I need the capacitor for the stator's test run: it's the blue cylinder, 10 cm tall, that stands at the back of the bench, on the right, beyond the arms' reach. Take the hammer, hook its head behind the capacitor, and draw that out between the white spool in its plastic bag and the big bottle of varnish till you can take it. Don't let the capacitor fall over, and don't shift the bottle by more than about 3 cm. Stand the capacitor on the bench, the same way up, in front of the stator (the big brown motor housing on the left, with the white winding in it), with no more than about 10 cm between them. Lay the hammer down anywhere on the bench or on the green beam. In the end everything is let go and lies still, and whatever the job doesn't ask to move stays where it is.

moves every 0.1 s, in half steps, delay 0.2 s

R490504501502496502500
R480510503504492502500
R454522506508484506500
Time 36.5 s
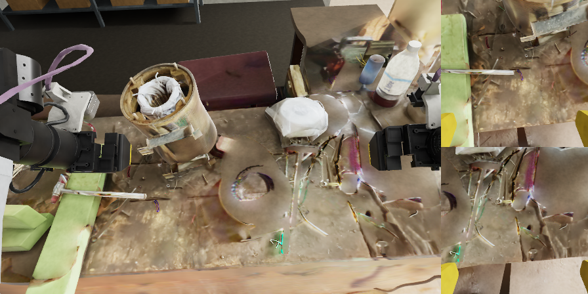C552 R578601317505588548600496496094 L437598325506585552600495497094

R428530508512476509500
R436518507512480509500
R434516511517480513491
R429518518519478513491
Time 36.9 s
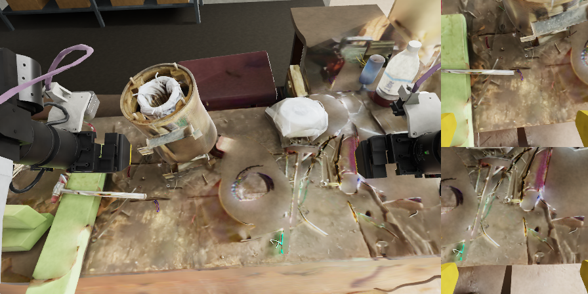C552 R572606318500587548600498504094 L437598325506585552600495497094

R417528516519474515495
R411526517519472517495
R413524520521474517495
R415522520521474517500
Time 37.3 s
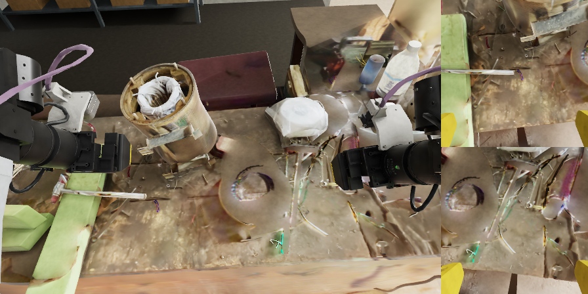C552 R561612319490584553599502517085 L437598325506585552600495497094

R413522520523472519495
R413520522523472519495
R413518520523472519500
R409516523523472519495
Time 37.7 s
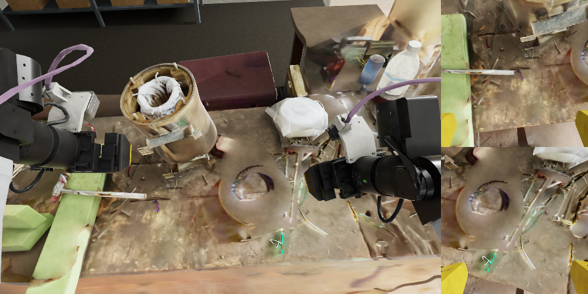C552 R548619322477580555595506532079 L437598325506585552600495497094

R409516521523472519495
R411514521523472519500
R411514521523472521495
R409516521523472521495
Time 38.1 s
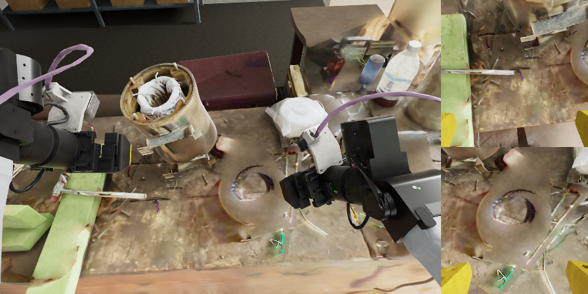C552 R535626324463574556588509546073 L437598325506585552600495497094

R409518521521472521500
R407522521521470519495
R407520521521470519495
R409516519521470519500
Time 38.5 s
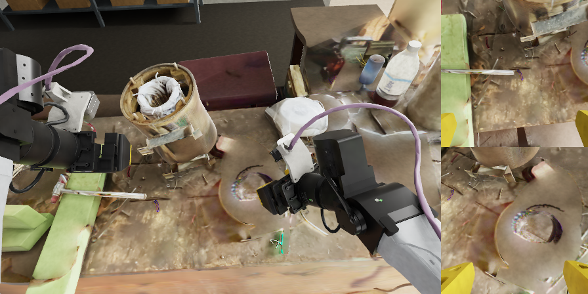C552 R522631326450567556580510559068 L437598325506585552600495497094

R407516519523470521495
R407516517523468521495
R407516515523468521500
R407514515523466521495
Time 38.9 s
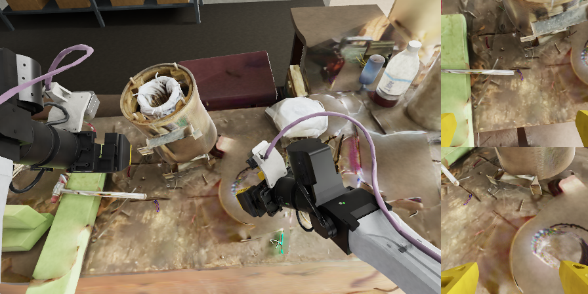C552 R509638329439560552570511570061 L437598325506585552600495497094

R405512513525466521495
R406512511525466519500
R406514507525466519495
R406514507525464519495
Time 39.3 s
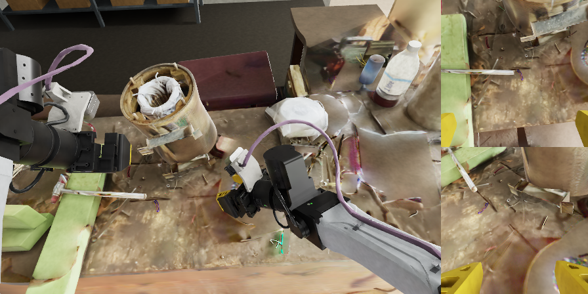C552 R496644332428552546558511580056 L437598325506585552600495497094

R410512509525466521500
R407506513525466521500
R403496515527466523500
R403492515527466525500
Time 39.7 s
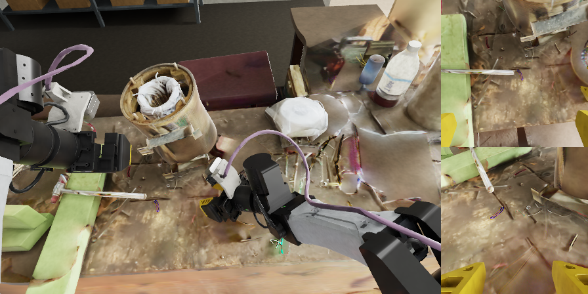C552 R483653333419546537545509589051 L437598325506585552600495497094

R405500513525468523493
R409510513521468523493
R413512512517470521500
R434502505513478517500
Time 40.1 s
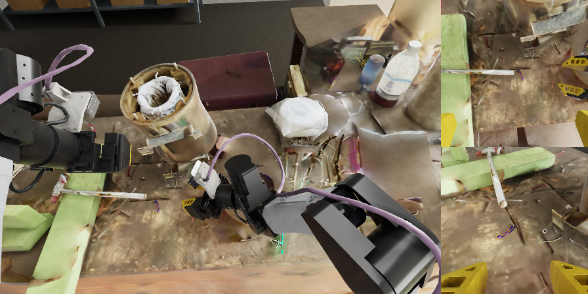C552 R469658336411536528532505595046 L437598325506585552600495497094

R444498503511480515500
R450496501509482514500
R452504504509484514500
R460512500505486510500
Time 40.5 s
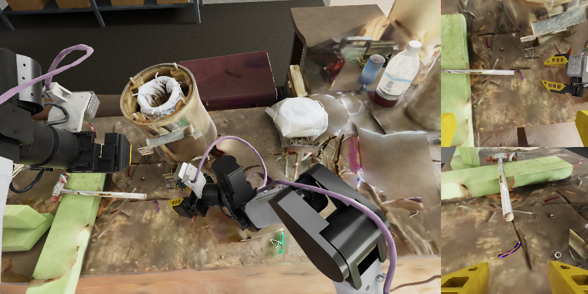C552 R459661339407529521523502597045 L437598325506585552600495497094

R466514496502488508500
R470506496502488508500
R472502495502490508500
R474504495500490506500
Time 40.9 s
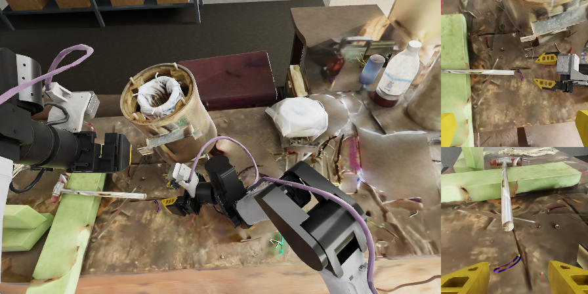C552 R454663340405526518518500598045 L437598325506585552600495497094

R474508495500490506500
R474510495498490506500
R480510493498492504500
R486508491498494504500
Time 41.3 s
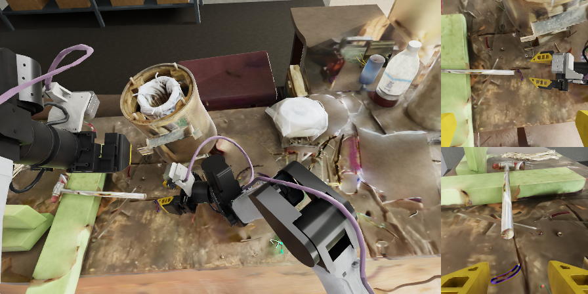C552 R451663341404523515516499599045 L437598325506585552600495497094

R490502491498494502500
R490502491498494502500
R490504491498494502500
R490504493
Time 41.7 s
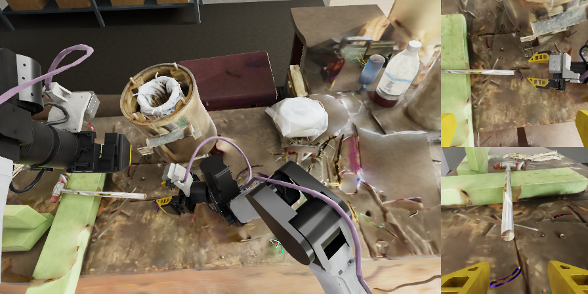C552 R450664341404523515515499599045 L437598325506585552600495497094

R492504492
R496504494
hold
hold
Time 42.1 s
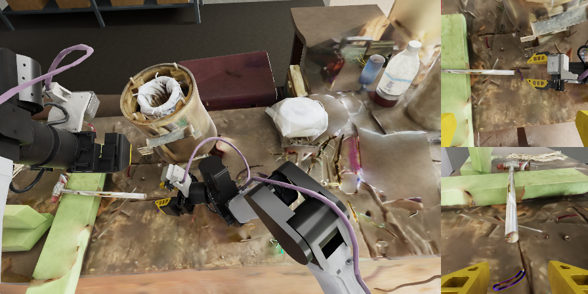C552 R449664340403522512513500599045 L437598325506585552600495497094

hold
hold
hold
R484502503
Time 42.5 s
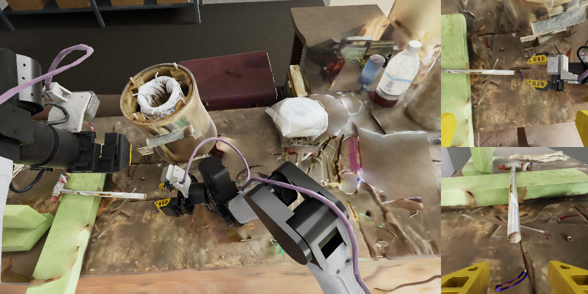C552 R449664340403522512512500599045 L437598325506585552600495497094

R468502504
R440506503500502500492
R424512504498502498492
R442516505496504496500
R452520508494506494495
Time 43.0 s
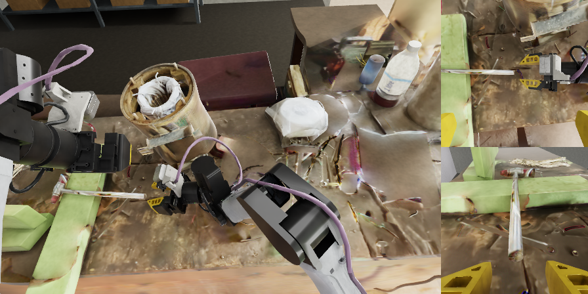C552 R442663340402519510510498599039 L437598325506585552600495497094

R459520514494508492495
R463518518496508492495
R469518514496508492500
R486520507494506492468
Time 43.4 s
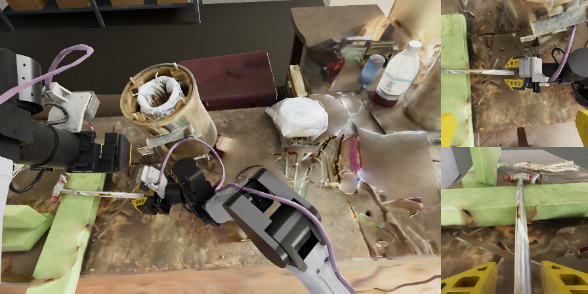C552 R432664340402518509509498600033 L437598325506585552600495497094

R496520508494508492469
R504518508494506492488
R504518508496506492487
R504518506496506492487
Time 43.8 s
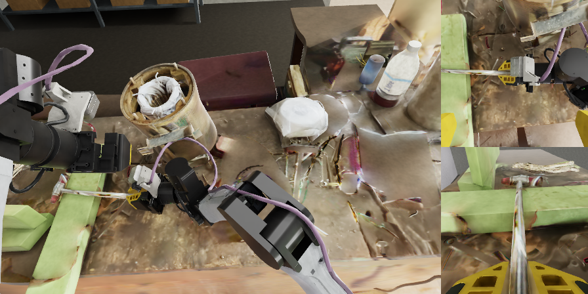C552 R428664340402519509509498600013 L437598325506585552600495497094

R504510506496506494490
R504500506496506494490
R504476500496506494490
R504452496496506494490
R504438492496506494490
R507428490496504496490
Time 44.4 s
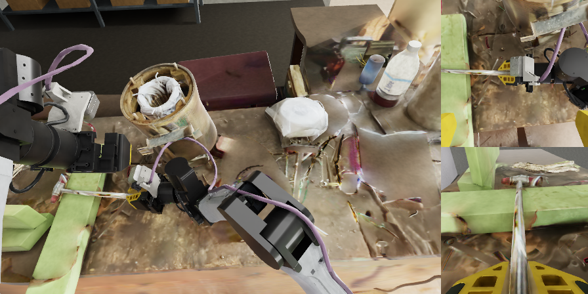C552 R428664340402519510510499600013 L437598325506585552600495497094

R510434493
R510442497
R508448500504502504490
R508450500504500506490
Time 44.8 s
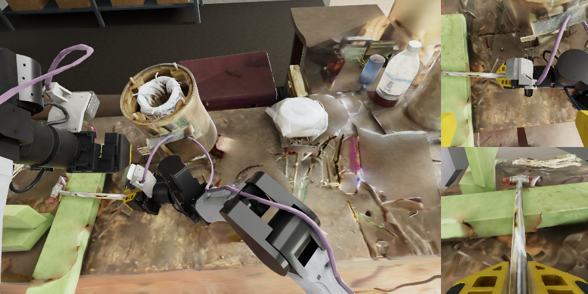C552 R427661338404524510511502599013 L437598325506585552600495497094

R508450500504500506490
R510450501504502506490
R506452500506500506490
R504458504506500506490
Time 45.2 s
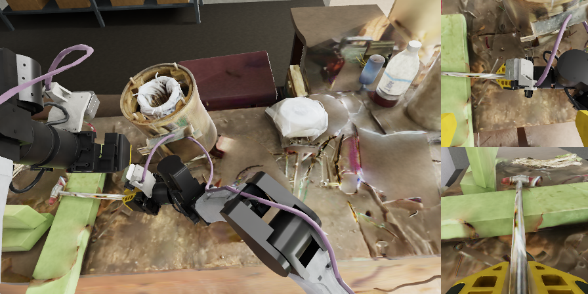C552 R428660338404525510511502599013 L437598325506585552600495497094

R500464508506500508490
R499468510508500510490
R499470510508500510490
R498470508508500510490
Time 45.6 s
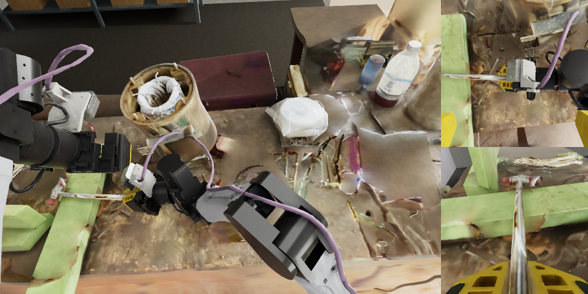C552 R429659337404526510511504599013 L437598325506585552600495497094

R496470508508500510490
R496472504508500508490
R494474500508498508490
R492476498506498508490
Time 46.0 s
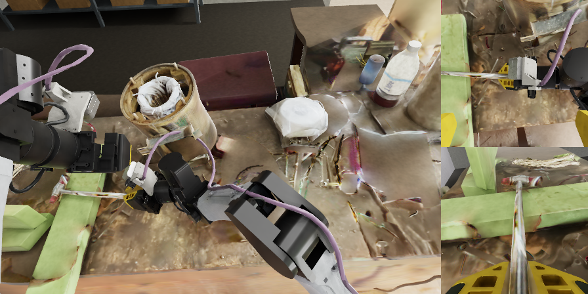C552 R429658338404526511512503599013 L437598325506585552600495497094

R492482498506498506490
R494490496
R496496496
R496498496
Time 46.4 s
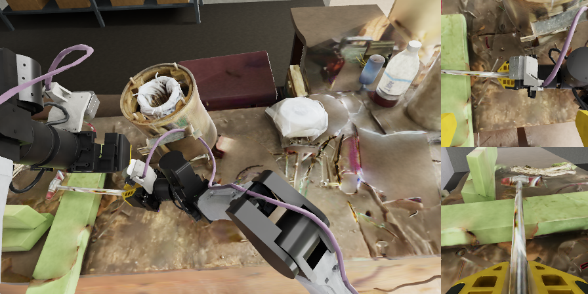C552 R429655339403523512512501599013 L437598325506585552600495497094

R498498498
R498498498
R510496495
R522494493500500498490
R549490485500500496490
R571488480500500494490
R567492487
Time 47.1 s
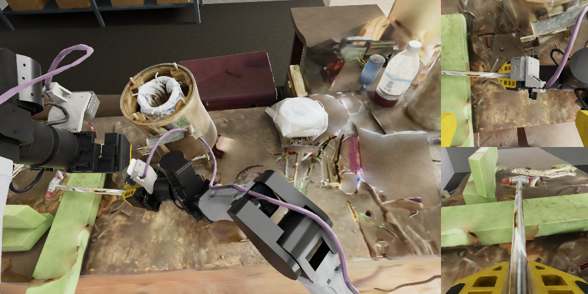C552 R430654338403523512512501599013 L437598325506585552600495497094

R574492490500502496490
R577496486500502494490
R587502478498502492490
R563506483498500492490
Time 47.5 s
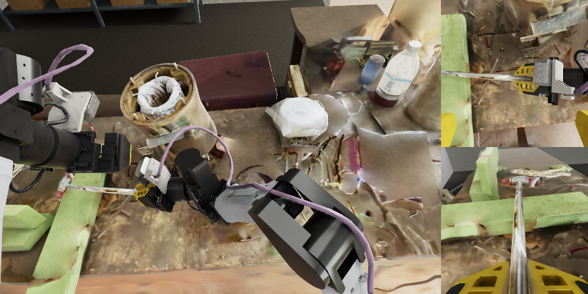C552 R441649335404524513514500599013 L437598325506585552600495497094

R565508483498500492490
R571516478495500490490
R589526471491500486490
R569528478491500486490
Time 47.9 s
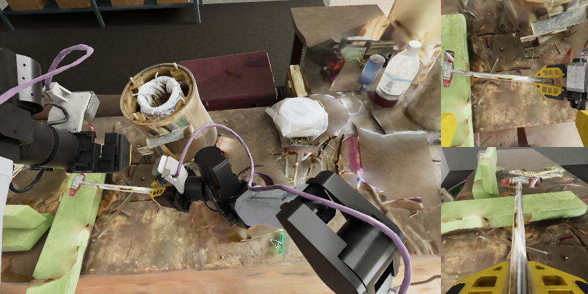C552 R452645333404524516516498599013 L437598325506585552600495497094

R569528480491500486490
R573536474491500484490
R588544465487500483490
R571546472487500485490
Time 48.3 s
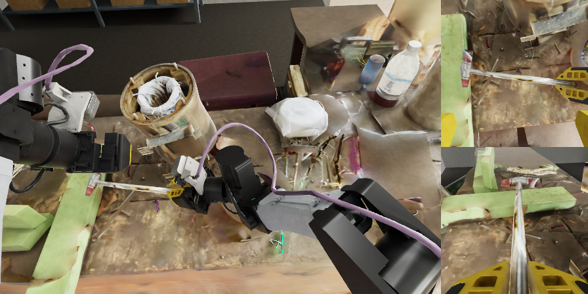C552 R463642331405526518518496598013 L437598325506585552600495497094

R571546472485500485490
R574548468485498483490
R588552461483500481490
R568548466483498483490
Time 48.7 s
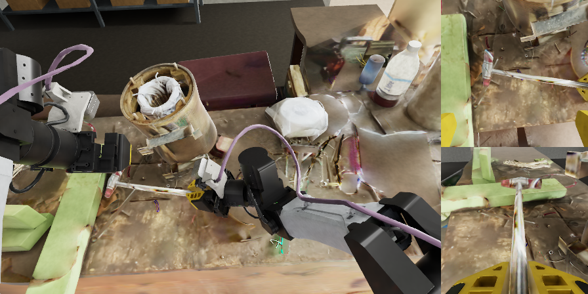C552 R476642329407529522521495598013 L437598325506585552600495497094

R568548464483498485490
R572552460481498485490
R590556453477500483490
R568552460477498485490
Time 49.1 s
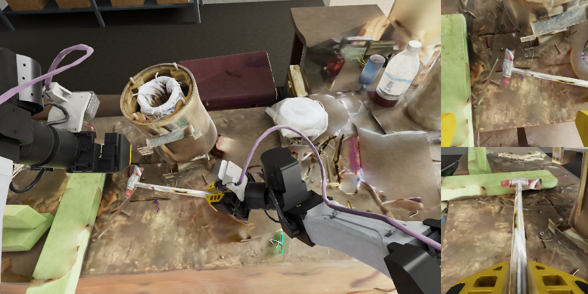C552 R488642327409533525524493597013 L437598325506585552600495497094

R566548459477498485490
R570550452475498485490
R585552446471502485490
R591548445471506485490
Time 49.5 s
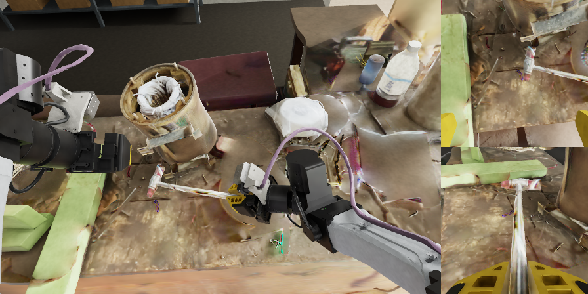C552 R498641326412536530529490595013 L437598325506585552600495497094

R589548443469506488490
R583548440465504490490
R581550436464504492490
R579550432462504494490
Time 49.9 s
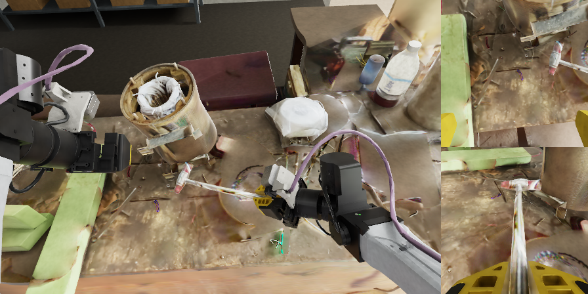C552 R514640324418541539537487592013 L437598325506585552600495497094

R573544432462504496490
R571538432464506500490
R567530437464506504490
R553520443468504508490
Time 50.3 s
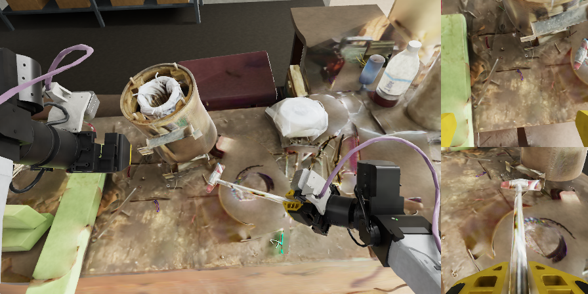C552 R531642321426549547547487587013 L437598325506585552600495497094

R550512451471510512490
R550510453473514515490
R532508456473512519490
R536506462473516521490
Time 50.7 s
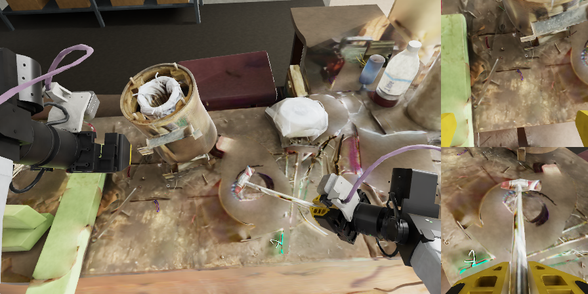C552 R546643318436555554556486581013 L437598325506585552600495497094

R538506466475520523490
R524508467475514525490
R533506470477520525490
R537504474477522525490
